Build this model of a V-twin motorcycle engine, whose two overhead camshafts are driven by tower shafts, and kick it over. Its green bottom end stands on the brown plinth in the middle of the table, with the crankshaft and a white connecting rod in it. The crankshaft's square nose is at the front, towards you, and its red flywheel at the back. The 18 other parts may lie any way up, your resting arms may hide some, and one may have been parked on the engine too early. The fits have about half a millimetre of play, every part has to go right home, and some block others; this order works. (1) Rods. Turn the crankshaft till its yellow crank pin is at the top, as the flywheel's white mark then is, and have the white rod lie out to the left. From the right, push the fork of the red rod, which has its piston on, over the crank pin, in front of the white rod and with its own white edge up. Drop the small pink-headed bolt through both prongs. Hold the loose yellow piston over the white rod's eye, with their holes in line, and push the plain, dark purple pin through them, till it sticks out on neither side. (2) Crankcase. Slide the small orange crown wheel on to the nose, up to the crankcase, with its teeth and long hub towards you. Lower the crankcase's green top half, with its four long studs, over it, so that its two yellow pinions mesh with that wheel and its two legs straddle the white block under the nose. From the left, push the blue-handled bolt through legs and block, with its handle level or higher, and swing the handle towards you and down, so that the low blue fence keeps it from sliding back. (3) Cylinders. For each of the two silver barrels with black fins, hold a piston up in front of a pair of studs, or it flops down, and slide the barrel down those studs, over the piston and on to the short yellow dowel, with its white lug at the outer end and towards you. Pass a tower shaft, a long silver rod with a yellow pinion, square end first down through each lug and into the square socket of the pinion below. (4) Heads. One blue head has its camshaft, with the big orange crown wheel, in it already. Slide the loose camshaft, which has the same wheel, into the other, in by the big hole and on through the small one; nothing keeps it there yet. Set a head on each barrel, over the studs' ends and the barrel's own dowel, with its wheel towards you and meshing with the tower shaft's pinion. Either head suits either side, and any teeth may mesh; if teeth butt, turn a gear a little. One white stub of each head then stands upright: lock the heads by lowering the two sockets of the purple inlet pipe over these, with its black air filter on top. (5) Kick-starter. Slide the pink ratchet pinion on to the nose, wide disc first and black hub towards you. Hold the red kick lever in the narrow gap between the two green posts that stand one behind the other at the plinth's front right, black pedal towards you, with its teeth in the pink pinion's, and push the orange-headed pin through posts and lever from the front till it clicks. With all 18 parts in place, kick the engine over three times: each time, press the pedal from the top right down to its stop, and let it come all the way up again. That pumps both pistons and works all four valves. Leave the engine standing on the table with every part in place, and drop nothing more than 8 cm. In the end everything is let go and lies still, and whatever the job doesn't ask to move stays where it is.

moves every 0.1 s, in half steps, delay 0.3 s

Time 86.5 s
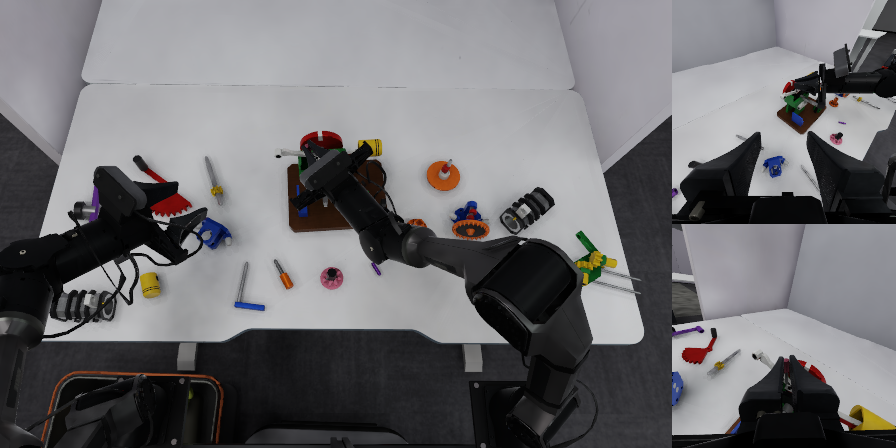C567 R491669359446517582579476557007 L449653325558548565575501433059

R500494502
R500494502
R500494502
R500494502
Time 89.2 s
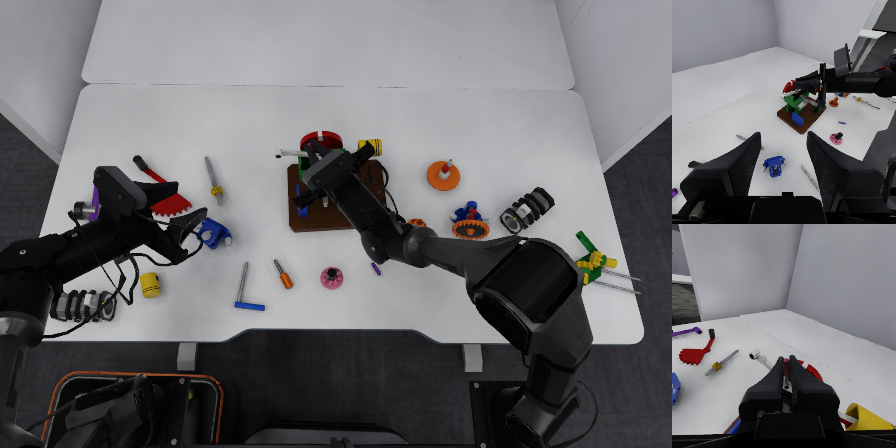C567 R492669359446516583579476556007 L449653325558548565575501433059

R500504502
hold
hold
hold
hold
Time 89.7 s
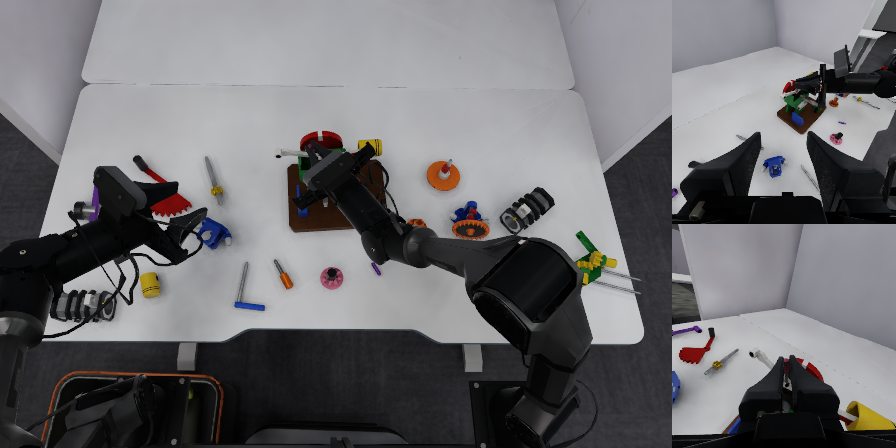C567 R493670359447517583579476556007 L449653325558548565575501433059

hold
R500500500
R500502500500498498494
R500502500
R500504500
R502508500
R502508500
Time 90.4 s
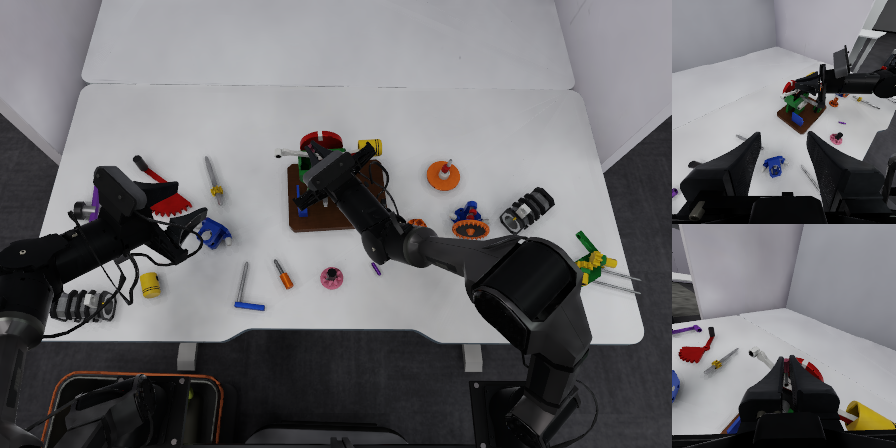C567 R493670359446517583579475556007 L449653325558548565575501433059

R502510500
R502510498
R504510498
R506512498
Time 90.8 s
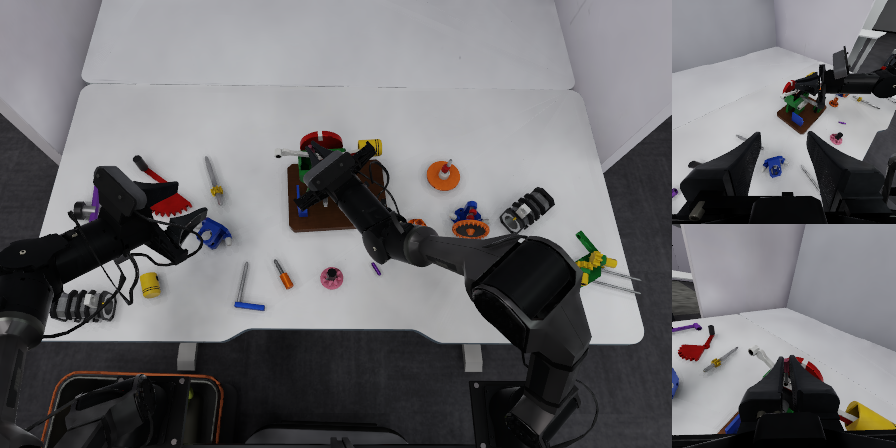C567 R493671359446517582578475557007 L449653325558548565575501433059

R506512498
R504514498
R506514498
R506512498
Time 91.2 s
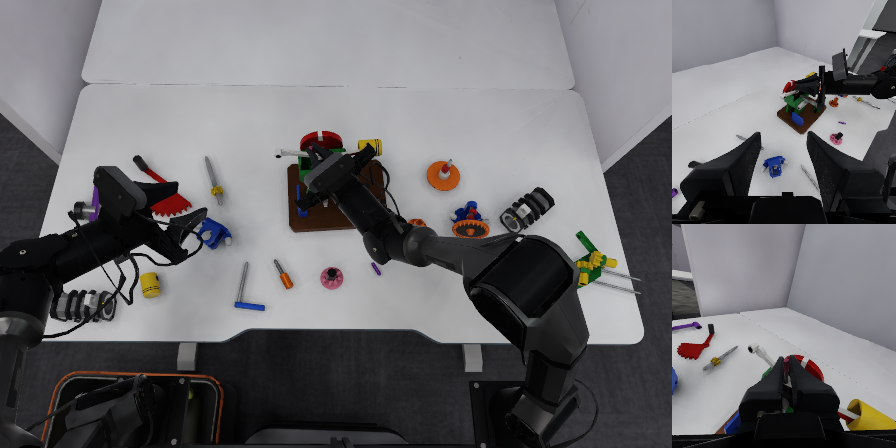C567 R493672359446517582578474557007 L449653325558548565575501433059

R504510498
R504510500
R504510500
R504510498
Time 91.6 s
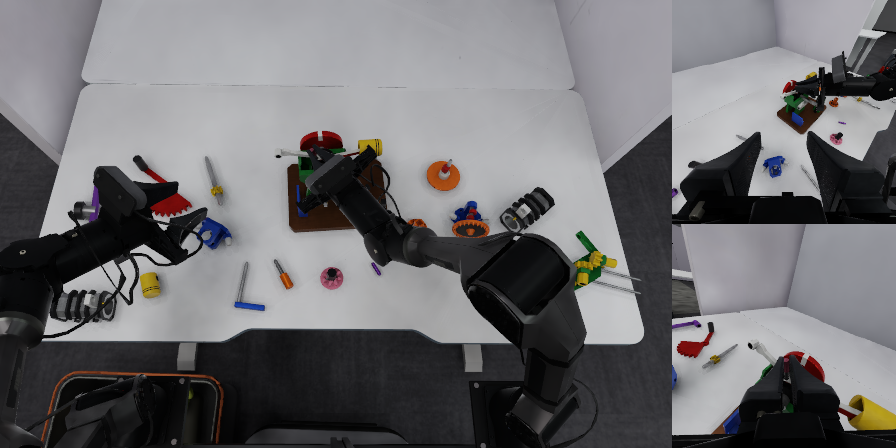C567 R493674359446517582578474557007 L449653325558548565575501433059

R504510498
R506510498
R506510498
R504508498
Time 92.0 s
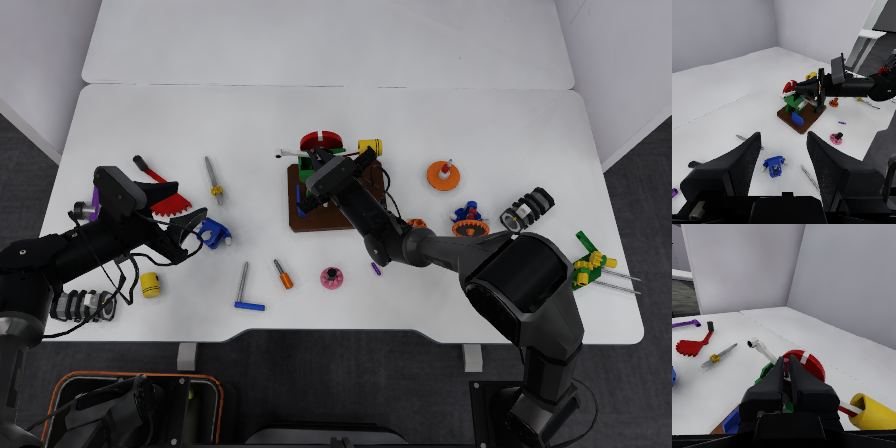C567 R494675359446517582578474557007 L449653325558548565575501433059

R504506498
R504506498
R504504498
R504504498
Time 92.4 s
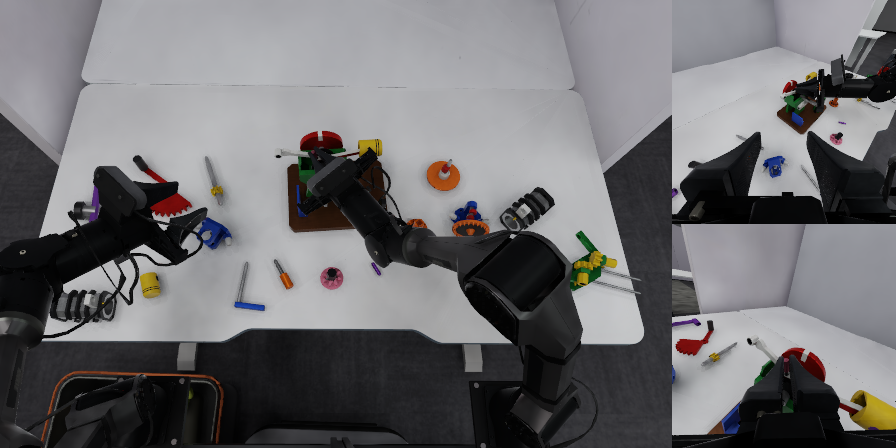C567 R494675359446517582578474557007 L449653325558548565575501433059

R502504500
hold
hold
hold
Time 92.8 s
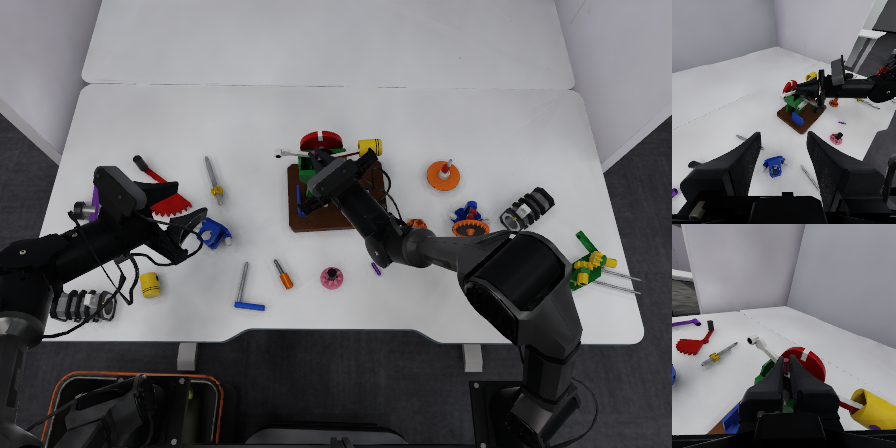C567 R494676359446517582578475557007 L449653325558548565575501433059

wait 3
R502502500498502500494
R502504500
R502506500
R502508500
R502508500
R504510500
R504508500
R502506498
R502506500
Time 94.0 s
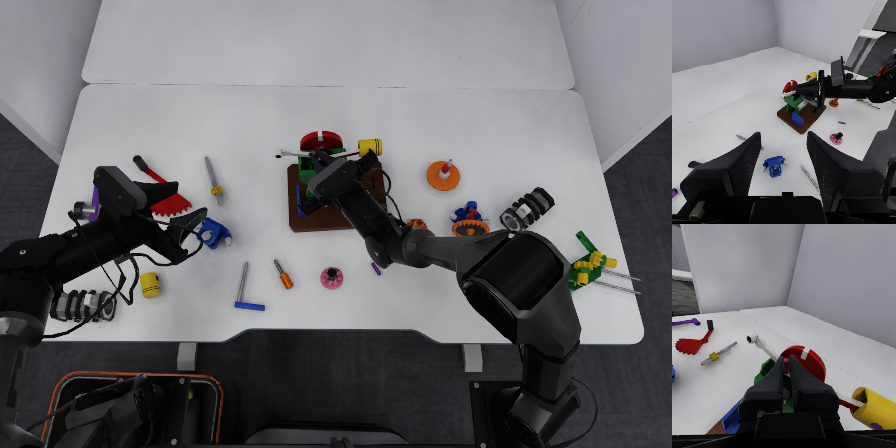C567 R494677359446517582578475557007 L449653325558548565575500433059

R502504500
R502504500
R502504500
R502504500
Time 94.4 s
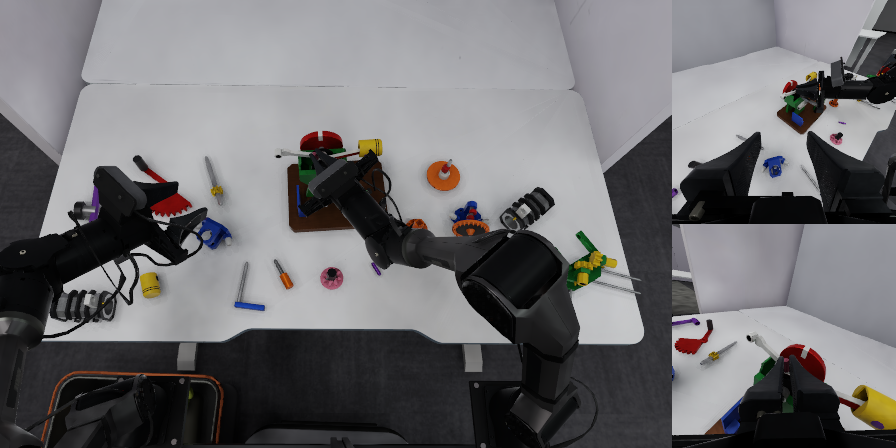C567 R494677359446517583579475557007 L449653325558548565575500433059

R502504500
R500504498
R500504500
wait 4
R500502500498500500523
R500502500498500500523
R500502500500500500516
R498494500
R496496498
R496496498
R496496498
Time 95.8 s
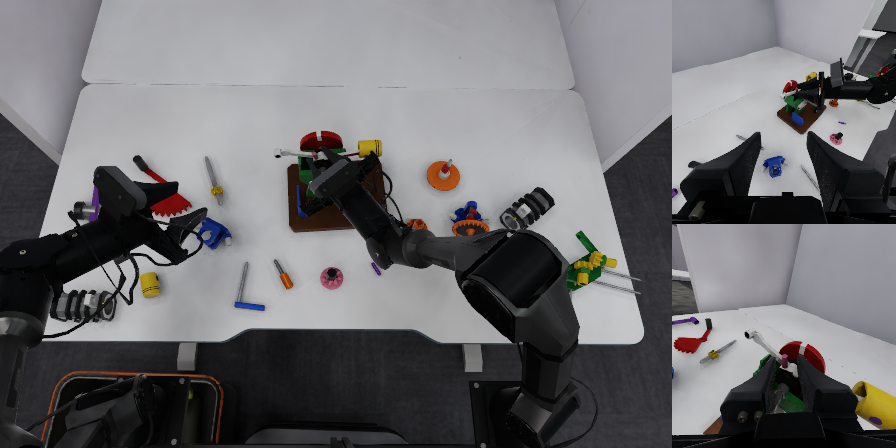C567 R495678359447518583579476556028 L449653325558548565575500433059

R498496500
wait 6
R509496484 L488518493486490503500
R518494467 L475536485474480507500
R524488457494496500500 L465550480467474512500
R522484453490490498500 L461554478465470516500
R519478443478480499500 L459554476465470516500
R515472435472470499500 L457554476465470516500
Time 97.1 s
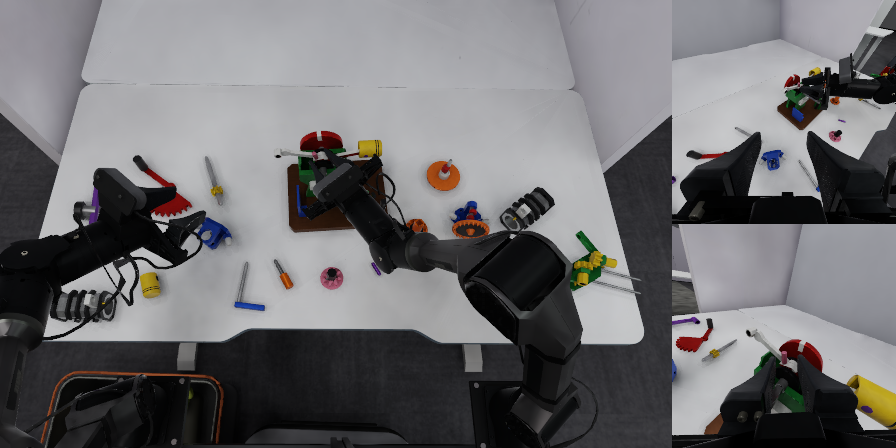C567 R498677356447518583579476556028 L446657323552557564579495439059

R516480423468470498528 L459552478467470516500
R518492413468470496528 L459548480471472515500
R514498423474476495514 L465538484477476515500
R516504423476478495500 L467536486481478513500
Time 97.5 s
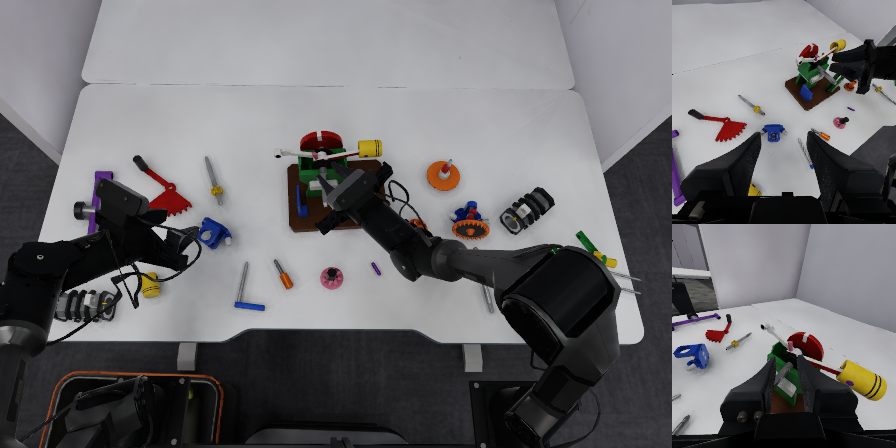C567 R500674346437529572571485569041 L441667319539573556588489453059

R518504419476480495500 L467538488481478513500
R522506413476480495500 L467542488479476513500
R522508409476480493500 L467542488479476515500
R524510411478482493500 L467542490481478515500
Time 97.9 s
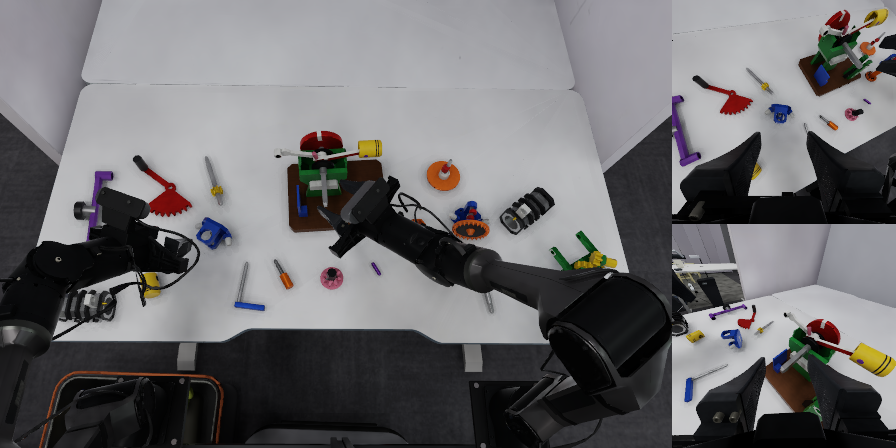C567 R503675333429540558561495579055 L436673316528582549593489466059

R524512411478482491500 L467540490483478515500
R519508437484488493500 L474528495489484513500
R519508437484490493500 L469534489487480515500
R521510431484490493500 L463546484483474517500
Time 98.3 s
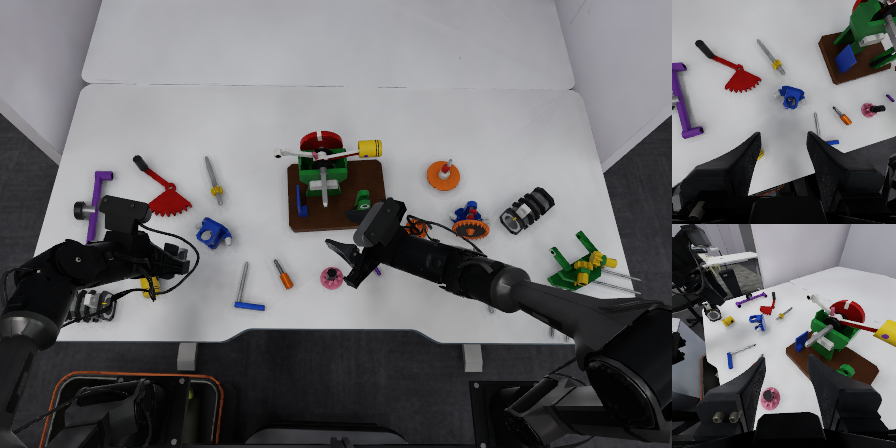C567 R506676318424549543552505585055 L432680313517590540597491479059

R518506449488492495500 L457556478479468519500
R511504471494496496500 L457556478479468521500
R506498492 L469536487487478517500
R502494498 L474530491491480516500
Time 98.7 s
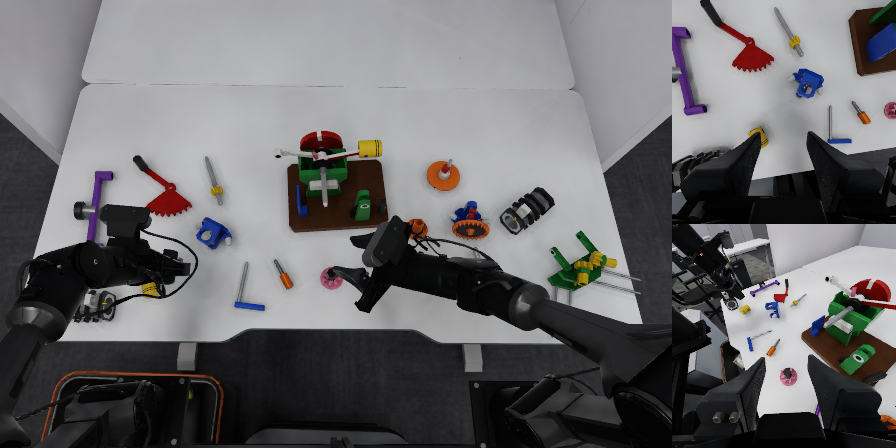C567 R509678307423555533547512588055 L427688309505595529600496493059

R504494500 L476530493493480516500
R504494500 L478530491493480514500
R504498500 L482522497497484512500
L486518501499486512500
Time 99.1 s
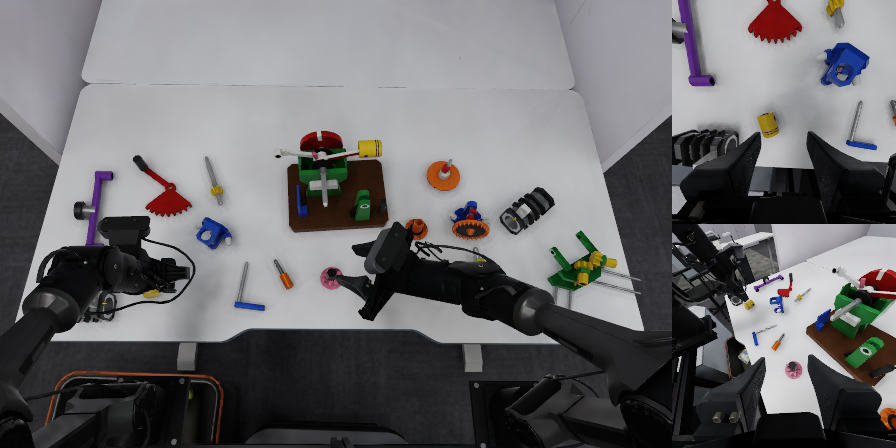C567 R509678306423556532546513588055 L423695305494598519600505508059

L490516502501488512500
L490516502501488512500
L492516502500488510500
L492516502500490510500
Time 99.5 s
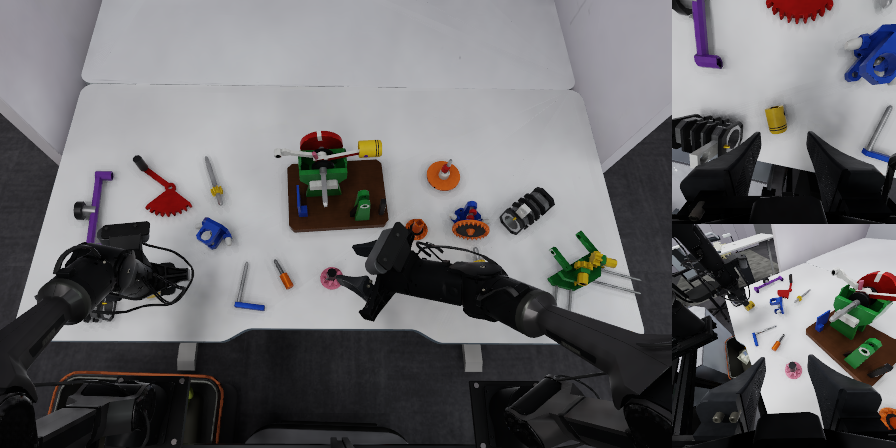C567 R509678306424556533546512588055 L420699303485598513598512517059

L494512504500492508500
L496510504501486512500
L496508506501482518500
L496502508503486514500
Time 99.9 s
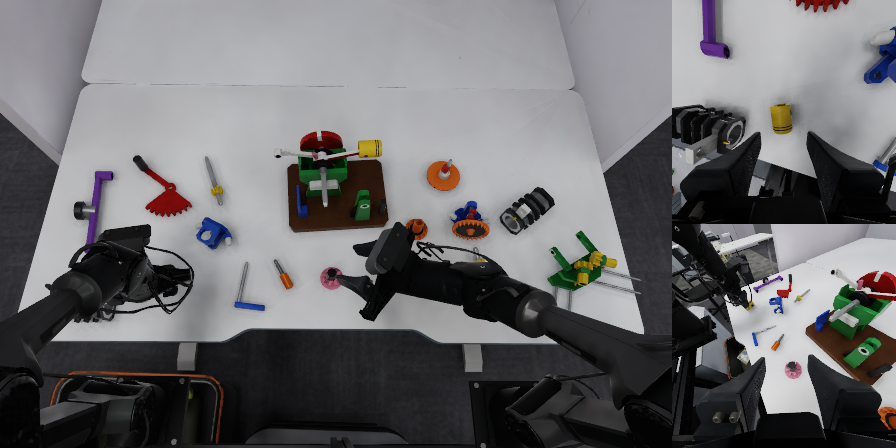C567 R509678306424556533547512588055 L419701302479597509595518524059

L496498510504492510500
L499494514504500504500
L501494514
L501494514
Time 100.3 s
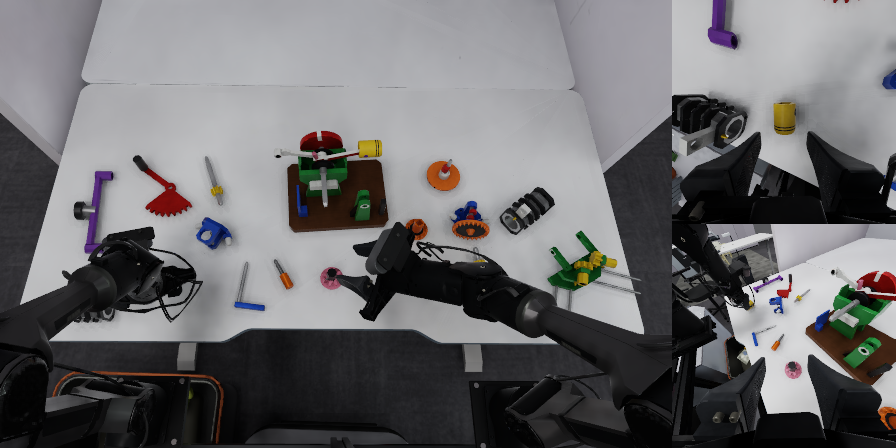C567 R509678306424556533547512588055 L418703301472596506592524532059

L501494512
L500496510
L500498506
L500498504
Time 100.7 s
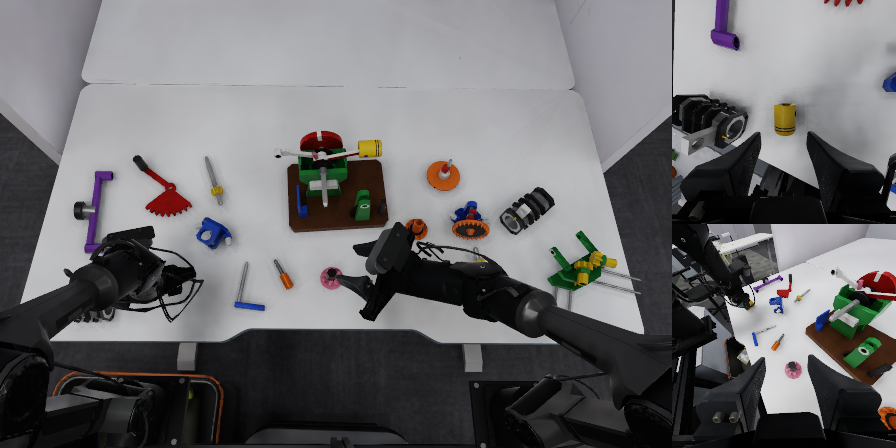C567 R509678306424556533547512588055 L419703302472596507591525532059

hold
hold
hold
hold
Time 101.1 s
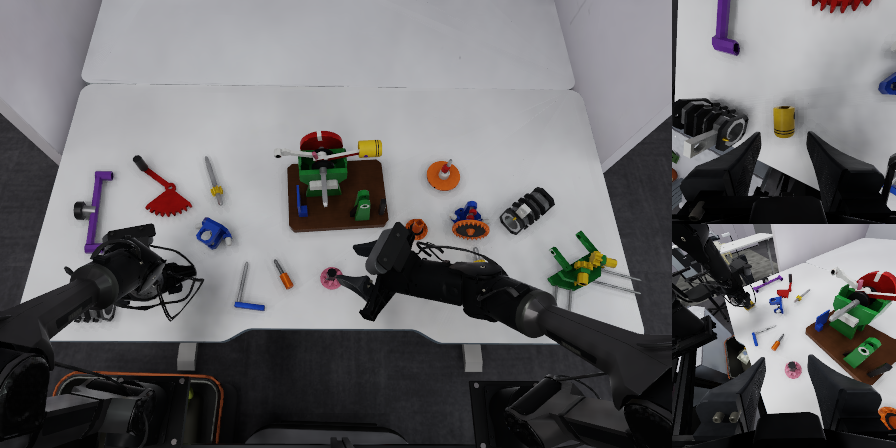C567 R509678306424556533547512588055 L419702303471595508592525532059

L496512500
L494520502500498500500
L492526504
L496522502
L496520498502496498500
L494520496
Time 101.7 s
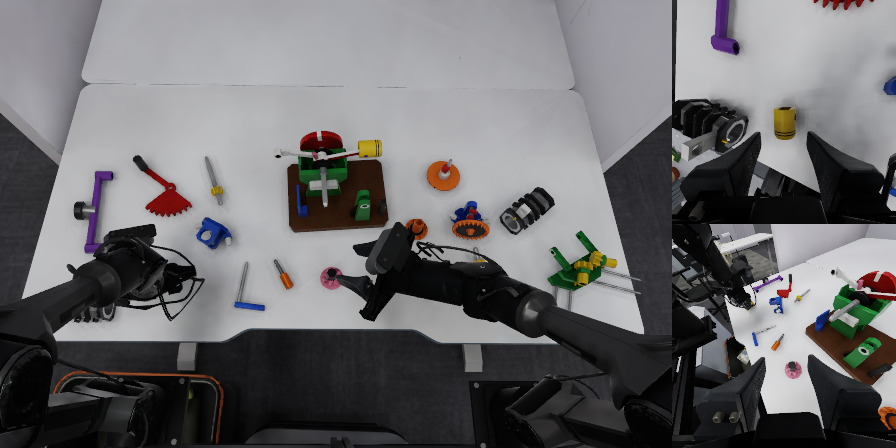C567 R509678306424556533547512588055 L418704304470595507591526531059

L494520494
L494520494
L494522494
L496518494
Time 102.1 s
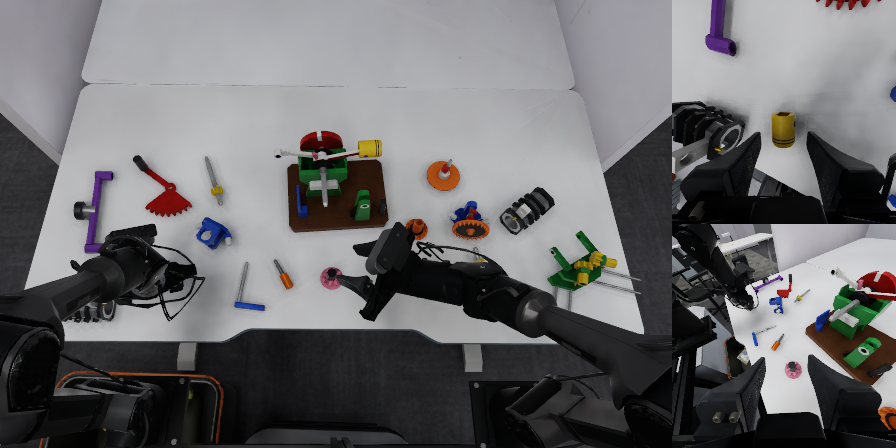C567 R509678306424556533547512588055 L417707305470595508591526533059

L498512494
L500506492
L500506492
L498506492
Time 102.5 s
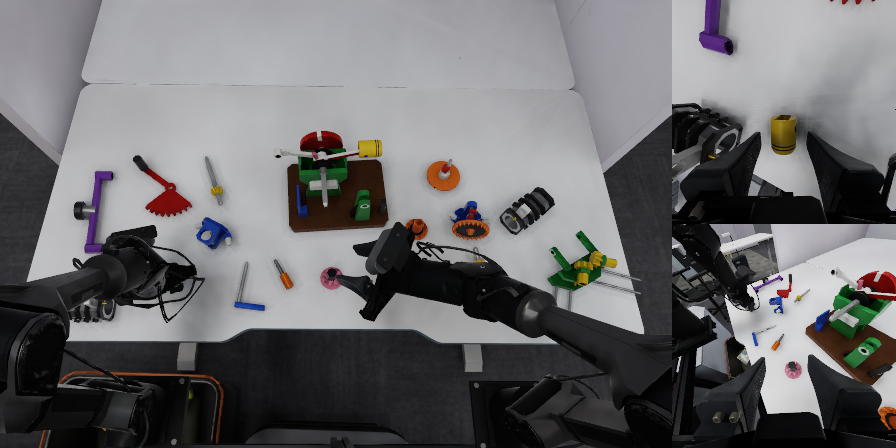C567 R509678306424556533547512588055 L417709305471595508591525533059

L498506492
L500504492
L500502496
hold
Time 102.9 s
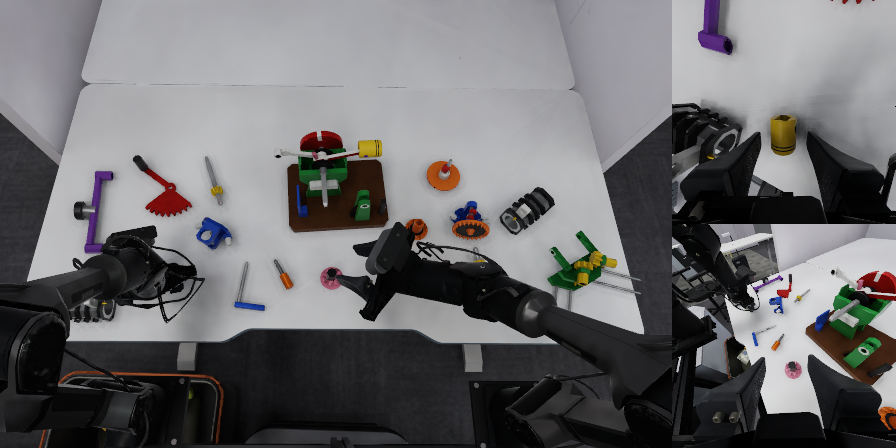C567 R509678306424556533547512588055 L416709304471595508591525533059

hold
hold
L500500500500500500460
L500500500500500500460
L500500500500500500460
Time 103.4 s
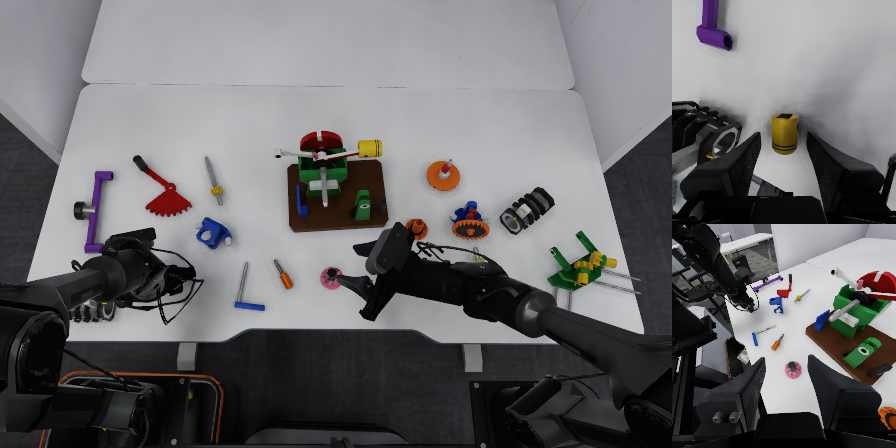C567 R509678306424556533547512588055 L416709304471595508591525533059

L500500500500500500469
L500500500500500500469
L500500500500500500469
hold
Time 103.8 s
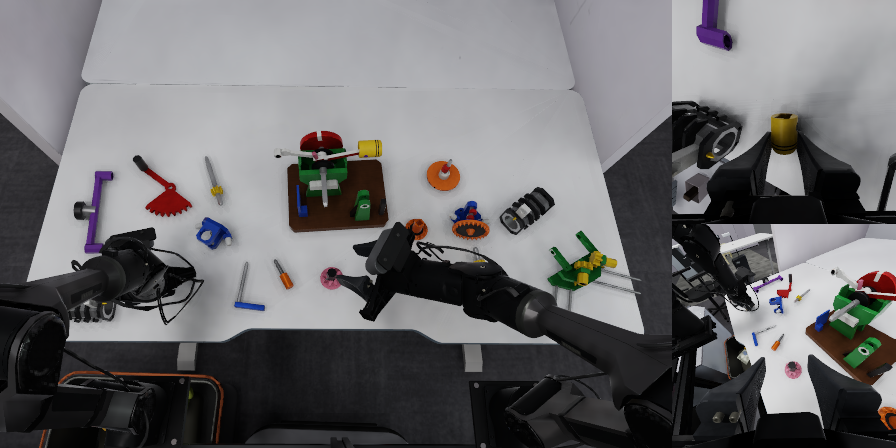C567 R509678306424556533547512588055 L416709304471595507591525533031

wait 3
R498498500 L500476500
R500498502 L502454500
L504448502506514500490
L506452506512526499490
R498496502 L515464511516538499490
R498496502 L522474509516542499490
